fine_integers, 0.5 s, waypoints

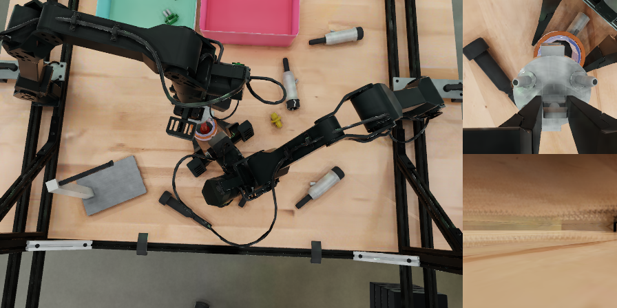R -77 54 27, 74 61 -28, -63 77 -1, 64. L -58 68 140, 0 0 -100, -97 23 0, 16. Camera -309 -16 884, 20 0 -98, 4 -100 0
-7724,5399,2677,-6410,17733,4656,6388,-5808,6812,14031,19435,-24644,55,1606

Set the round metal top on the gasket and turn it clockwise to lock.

-7721,5398,2673,-6421,17728,4635,2267,-7276,6440,13391,18133,-25632,58,0
